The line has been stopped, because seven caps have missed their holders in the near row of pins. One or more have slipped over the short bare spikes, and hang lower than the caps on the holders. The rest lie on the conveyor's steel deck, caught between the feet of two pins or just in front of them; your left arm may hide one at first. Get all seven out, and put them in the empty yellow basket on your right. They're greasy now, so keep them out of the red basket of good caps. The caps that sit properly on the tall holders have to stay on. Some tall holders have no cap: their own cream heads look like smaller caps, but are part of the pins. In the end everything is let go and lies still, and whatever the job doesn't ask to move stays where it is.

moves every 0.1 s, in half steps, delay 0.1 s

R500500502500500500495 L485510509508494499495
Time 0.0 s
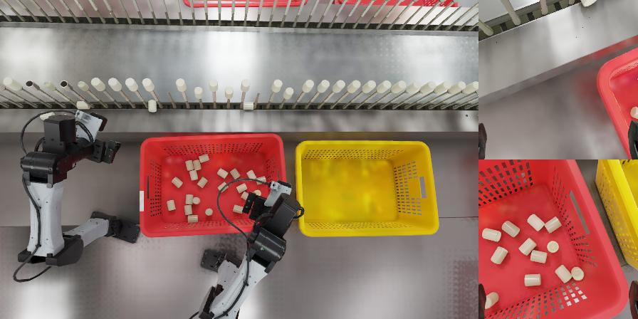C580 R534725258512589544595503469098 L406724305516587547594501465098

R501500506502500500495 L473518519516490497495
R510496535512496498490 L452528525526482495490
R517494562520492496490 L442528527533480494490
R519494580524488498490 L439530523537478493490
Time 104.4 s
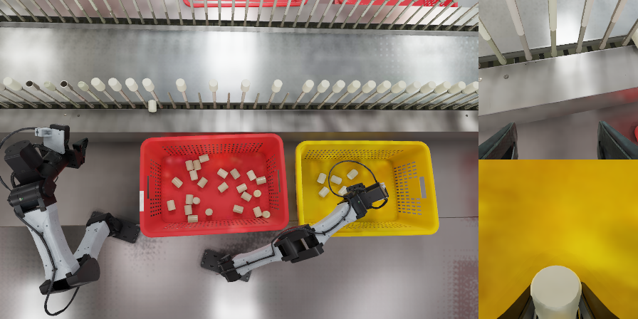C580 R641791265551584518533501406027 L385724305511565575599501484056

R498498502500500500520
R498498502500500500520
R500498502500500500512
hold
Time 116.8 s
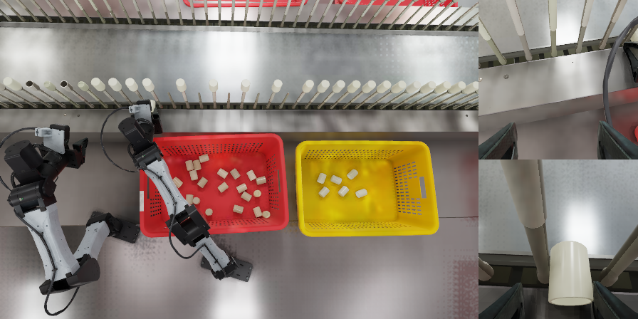C580 R430757342492553584600501509047 L385724305511565575599501484056

R518502507
R511502502
hold
hold
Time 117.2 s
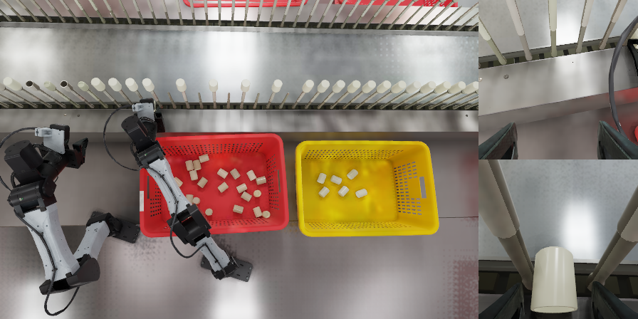C580 R433757343493553585600501508047 L385724305511565575599501484056

hold
R500502498500498498495
R500502498500498498495
R500502498500500498490
R500502498500500500490
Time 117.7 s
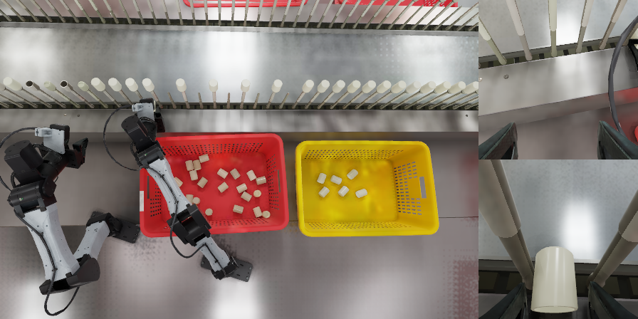C580 R433757343493553585600500508039 L385724305511565575599501484056

R500500498500500500490
R500502498500500500490
R500502498500500500490
R500502498500500500490
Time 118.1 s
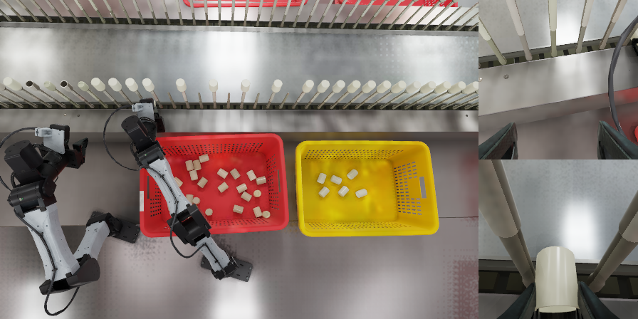C580 R433757343493553585600500508027 L385724305511565575599501484056

R500502498500500500490
R500502498500500500495
R500486490500500500495
R501472482500500500495
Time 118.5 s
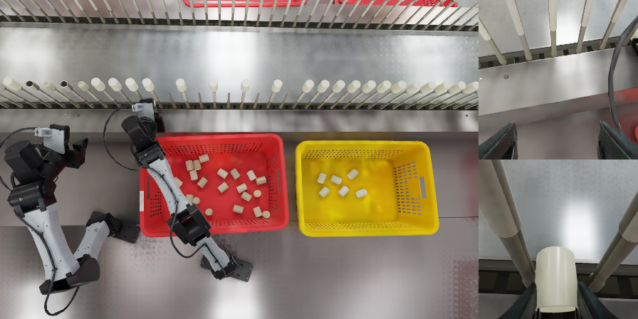C580 R433757343493553585600500508027 L385724305511565575599501484056

R503452461500500500505
R508432444
R518418432
R524404431507504505500
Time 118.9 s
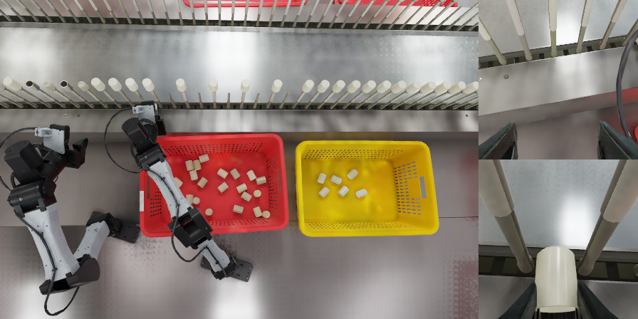C580 R435754337494556583600498509027 L385724305511565575599501484056

R549414446505506505500
R571430463505508505500
R586454478503510506500
R597468488501510506500
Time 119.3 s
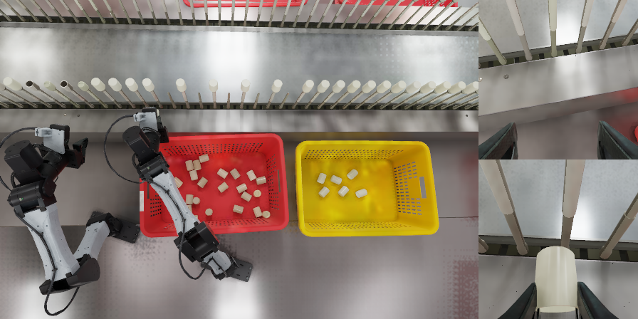C580 R442746329495556583600498507027 L385724305511565575599501484056

R599470496503510506500
R592466493503508506500
R588462492503504506500
R588460492505504505500
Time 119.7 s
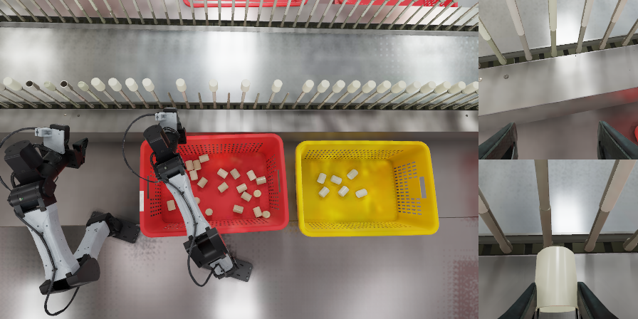C580 R457746330500557582600499501027 L385724305511565575599501484056

R588462492505504505500
R586464491505504503500
R586466491503502504500
R586466491503502504500
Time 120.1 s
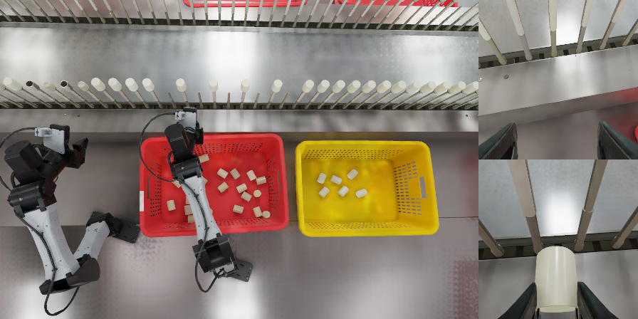C580 R474744330503558581600501496027 L385724305511565575599501484056

R586466491503502504500
R583470489503502504500
R583472487
R583474487503502504500
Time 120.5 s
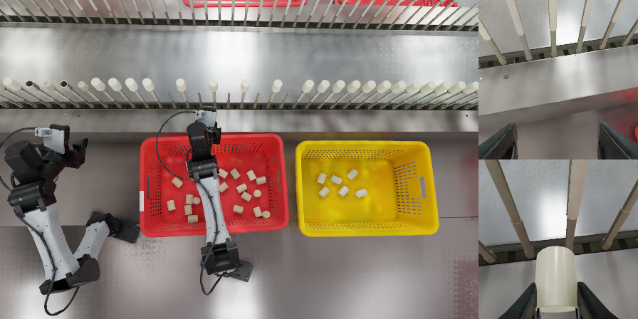C580 R487743330505558581600502492027 L385724305511565575599501484056

R581472487
R581472487502502502500
R581472487500500502500
R581472487500500502500
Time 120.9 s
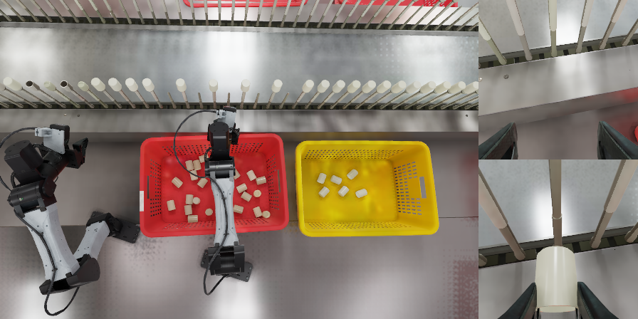C580 R502743330508559580599503488027 L385724305511565575599501484056

R580466492504500501500
R578458494507502503500
R577456496507500503500
R579452498506500501500
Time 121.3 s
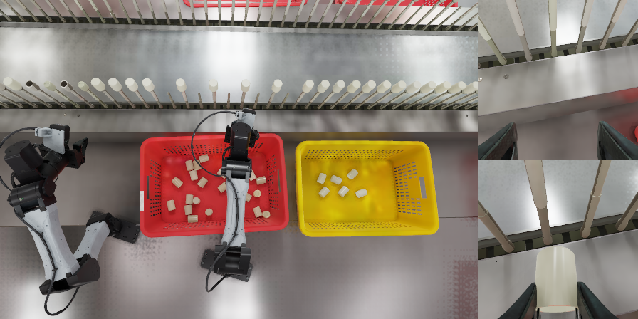C580 R519744327511562577598504483027 L385724305511565575599501484056

R580450504508500501500
R580460506506500501500
R580472506502502502500
R582482503
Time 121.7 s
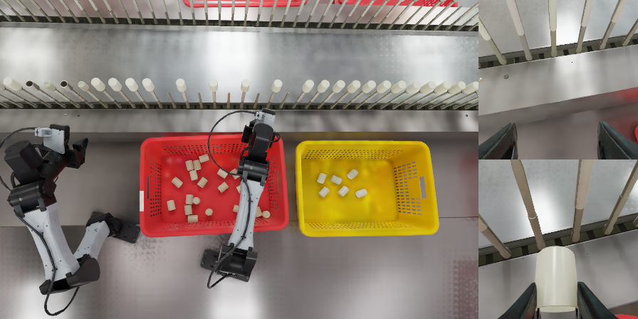C580 R534739327514561578598505479027 L385724305511565575599501484056

R582482501502502502500
R581480500502502502500
R580480494502504502500
R580480492502504502500
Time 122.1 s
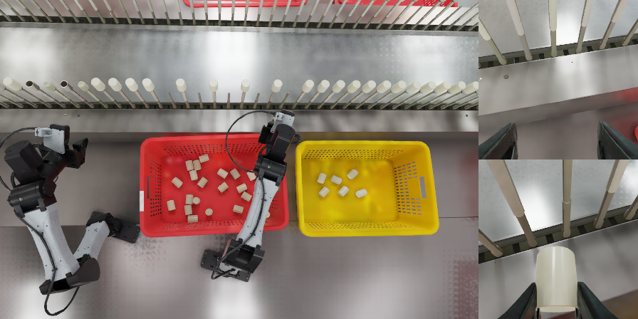C580 R548739325516563576597506475027 L385724305511565575599501484056

R581482487500506500500
R581482485500506500500
R580484479500506500500
R581484475500508502500
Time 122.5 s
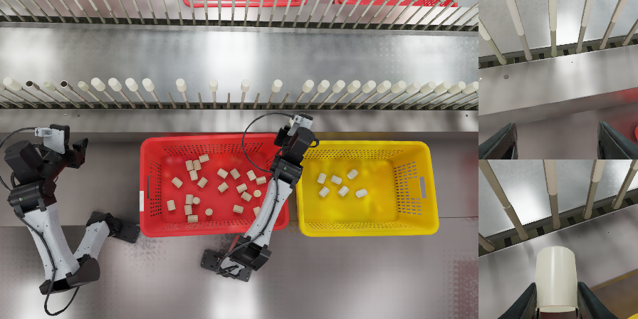C580 R562739321520565573595506469027 L385724305511565575599501484056

R580484471500508502500
R578486470500508500500
R575488466500510500500
R574490462500510500500
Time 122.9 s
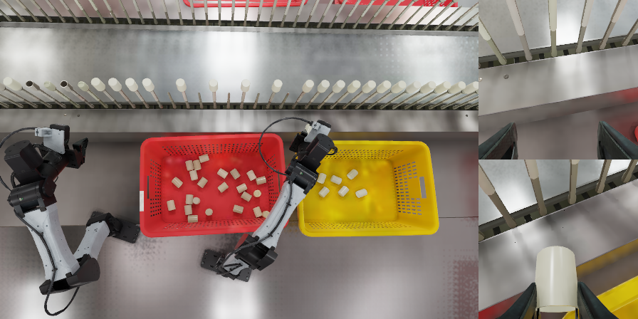C580 R575740315525567570592506462027 L385724305511565575599501484056

R574490460498510502500
R576490460498510502500
R576490462500510500500
R576490460500512500500
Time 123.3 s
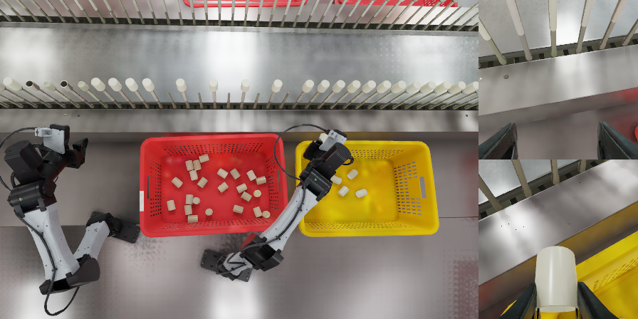C580 R588741307529569566589506454027 L385724305511565575599501484056

R574492460498512500500
R576494460498512500500
R576500460498512500500
R574508458498512500500
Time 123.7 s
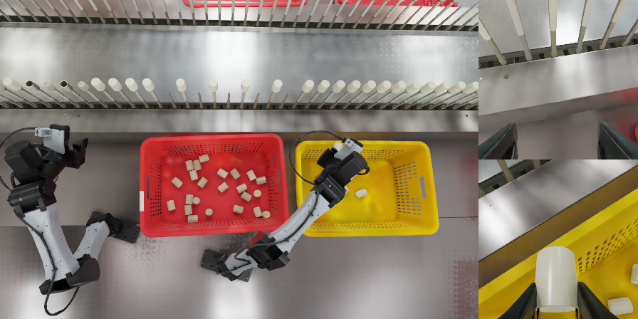C580 R598742300533571562585506447027 L385724305511565575599501484056

R572518459498512500500
R570524461496510501500
R567532464496510501500
R565538464496512501500
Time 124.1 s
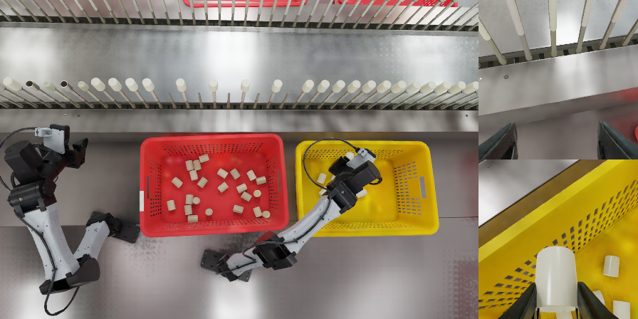C580 R611748291537574556580505440027 L385724305511565575599501484056

R559546467496512501500
R557554469496512501500
R552568470492512503500
R545586467491512506500
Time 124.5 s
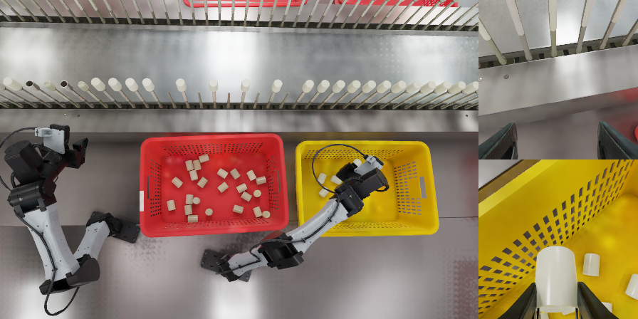C580 R620754287540574553576505435027 L385724305511565575599501484056

R541598468489512508500
R539602467489512508500
R539600467489512506500
R539598467491512506500
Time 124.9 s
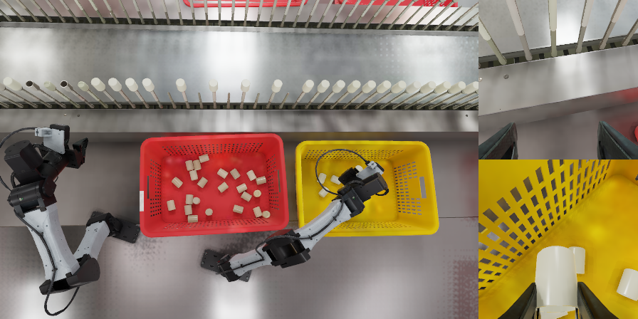C580 R626767283542577548572504431027 L385724305511565575599501484056

R526570475493508505500
R522566476493508507500
R522560478493508505500
R525562479494508503500
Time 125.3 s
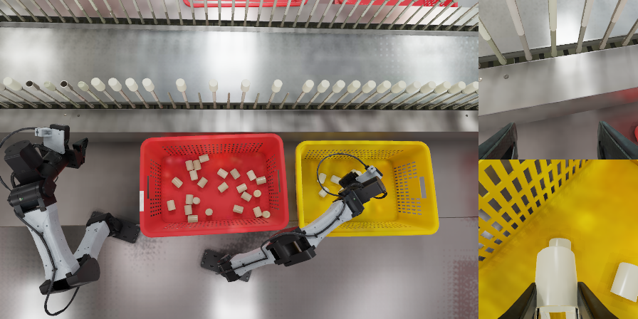C580 R629776281542579545570503429027 L385724305511565575599501484056

R519552480494506503500
R515548479495506505500
R515542481495506505500
R515542483495506505500
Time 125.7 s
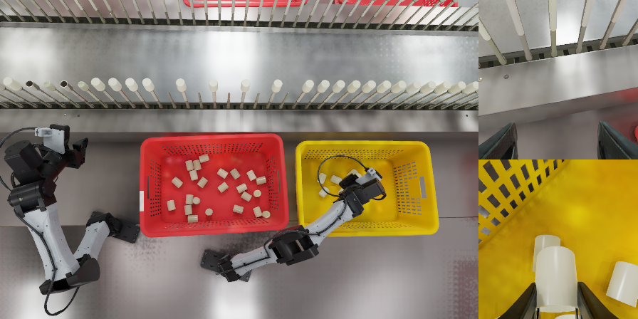C580 R631781279542580543569503427027 L385724305511565575599501484056

R516540485496506503500
R516530487498506500500
R516524487
R512530486497506505500
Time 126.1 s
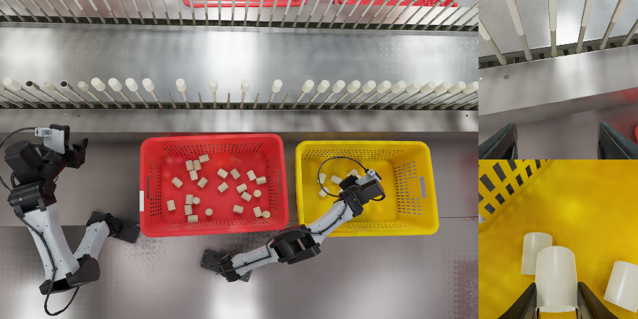C580 R633784278543580542568502426027 L385724305511565575599501484056

R511538484495506505500
R510534486497504505500
R508520488
R508510490
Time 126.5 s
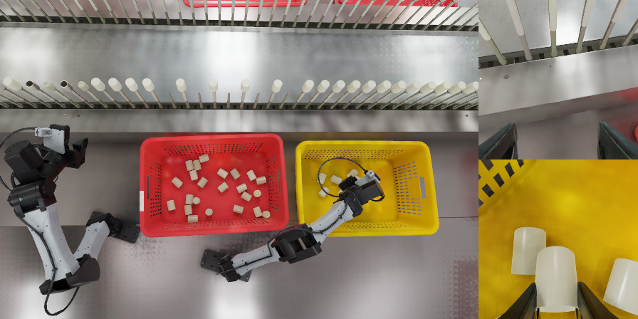C580 R633788277542582540567502426027 L385724305511565575599501484056

R509508492
R507508493
R507508493
R507508495
R506506497
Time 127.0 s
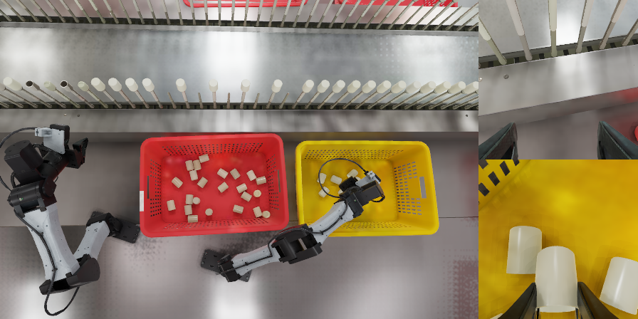C580 R634789276542582539566502425027 L385724305511565575599501484056

hold
R504494501
R505488503
R505488503
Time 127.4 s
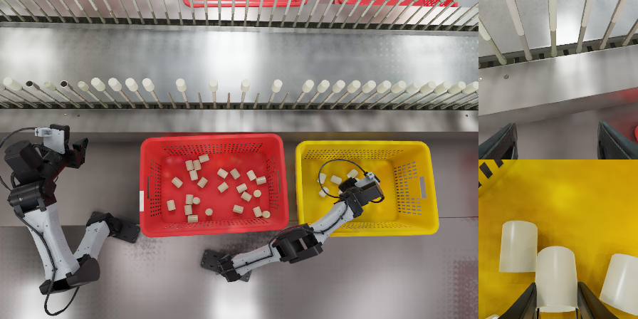C580 R634790276541582539566502425027 L385724305511565575599501484056

R502492502
hold
hold
hold
R500498500500500500521
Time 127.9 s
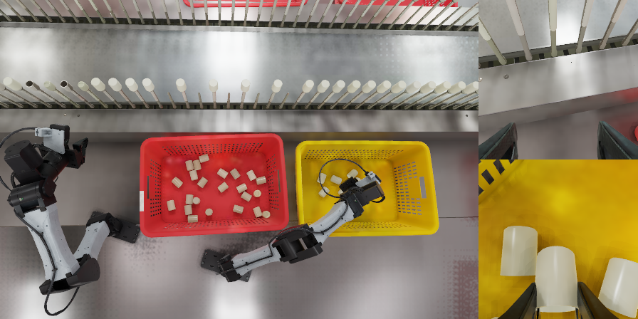C580 R634789276542582539566502425027 L385724305511565575599501484056

R500498500500500500521
R500498500500500500512
hold
hold
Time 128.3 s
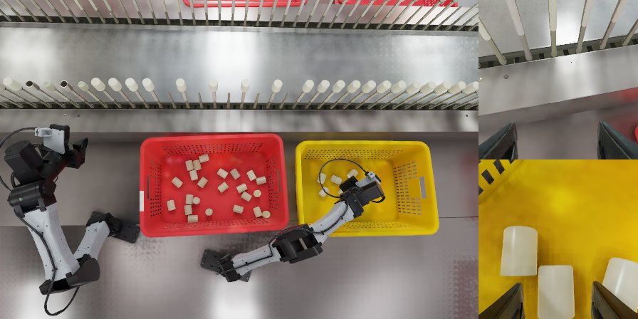C580 R634789276542582539566502425047 L385724305511565575599501484056

hold
R496492499
R494484499
R479460496500496500500
R468432494502492498500
R458404493503488495500
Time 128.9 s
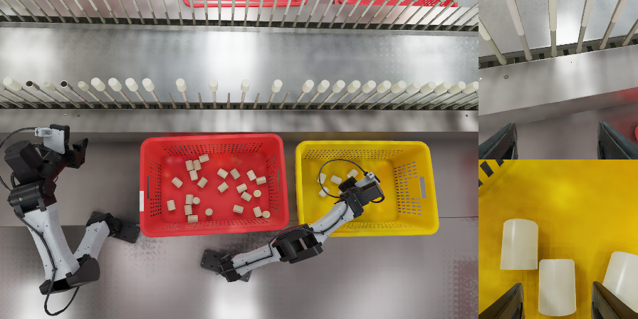C580 R633790275540583538566503425047 L385724305511565575599501484056

R452382494505486493500
R444380496506484491500
R438394497505484493500
R428410495504482497500
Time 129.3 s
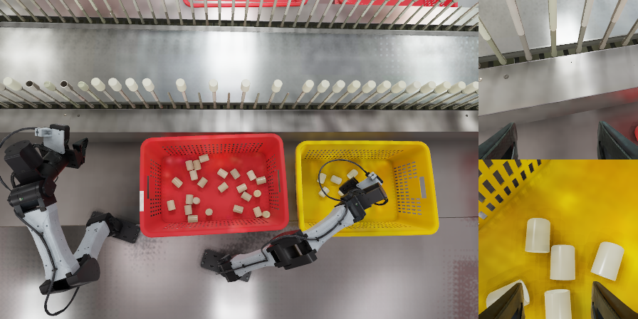C580 R627773273541582541569501428047 L385724305511565575599501484056

R426418497504482499500
R422420496504482499500
R420418496504482497500
R416420499504482497500
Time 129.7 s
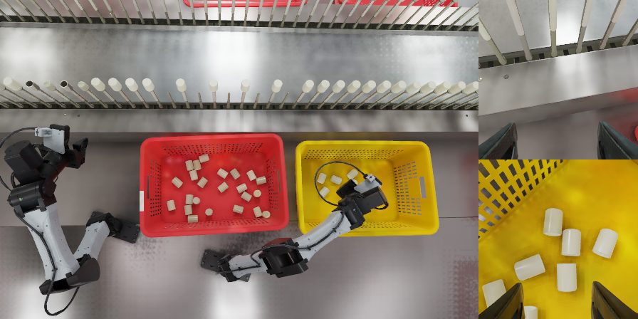C580 R620764270539582542572502431047 L385724305511565575599501484056

R413424502506480497500
R407430503506480497500
R403436501504480499500
R400440500504480499500
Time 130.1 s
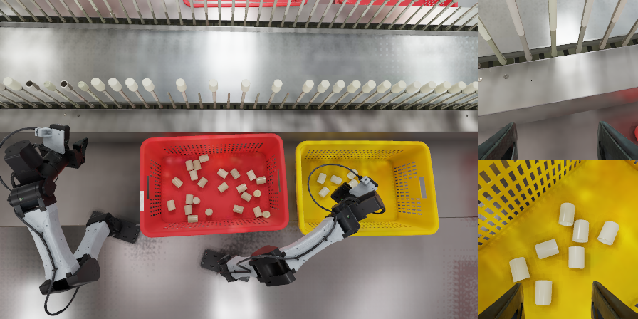C580 R610752268537581545575502434047 L385724305511565575599501484056

R402440499504480499500
R400444500504482499500
R402446499504482499500
R425464503504484499500
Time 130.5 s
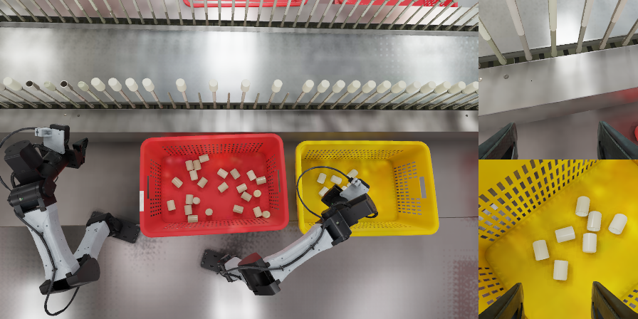C580 R596742266535581548579502439047 L385724305511565575599501484056

R450480505502488500500
R467500508500490502500
R471508507501490504500
R471508509500492502500
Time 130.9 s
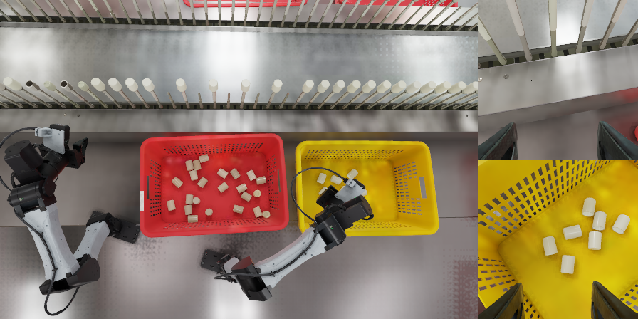C580 R593738265535579549580501441047 L385724305511565575599501484056

R471506509500492502500
R477498508502492500500
R489490504504496497500
R494492501
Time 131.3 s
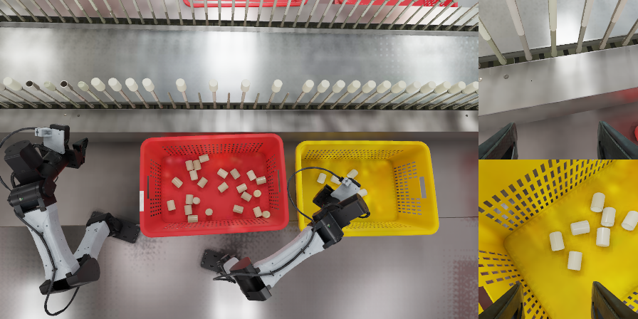C580 R590740266532580550582502443047 L385724305511565575599501484056

R498496502
hold
hold
hold
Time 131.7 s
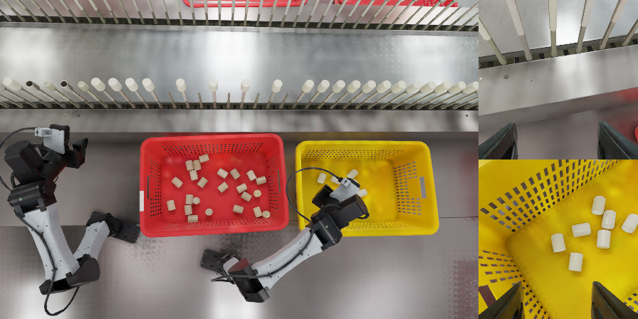C580 R590739266533579551582502444047 L385724305511565575599501484056

hold
hold
hold
hold
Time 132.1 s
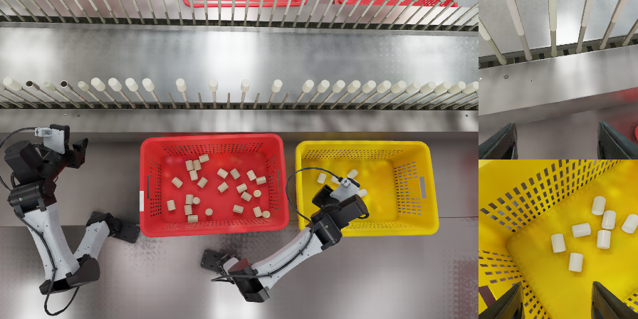C580 R590739266533579551583502444047 L385724305511565575599501484056

hold
hold
hold
hold
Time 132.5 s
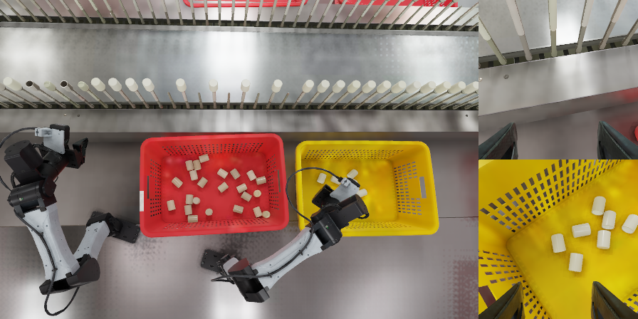C580 R590739266533579551583502444047 L385724305511565575599501484056

hold
hold
hold
hold
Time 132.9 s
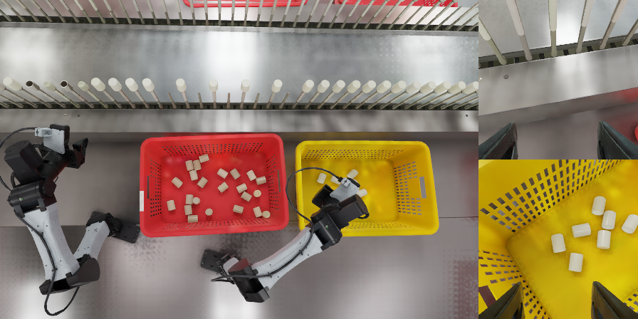C580 R590739266533579551583502444047 L385724305511565575599501484056

done
